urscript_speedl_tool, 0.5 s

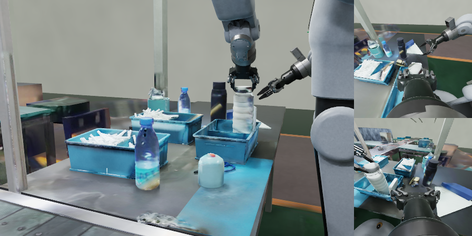R 343 181 1350, -80 58 15, 17 -3 99, 102. L 242 128 1161, 19 65 74, 97 0 -25, 62. Camera 352, 0 20 98, 100 0 0

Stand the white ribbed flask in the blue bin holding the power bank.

speedl(in_tool([0.000, 0.000, 0.000, 0.00, 0.00, 0.00]), a=5) # right
rq_move(0) # right
speedl(in_tool([-0.017, 0.003, 0.013, 0.00, 0.00, 0.00]), a=5) # left
rq_move(202) # left
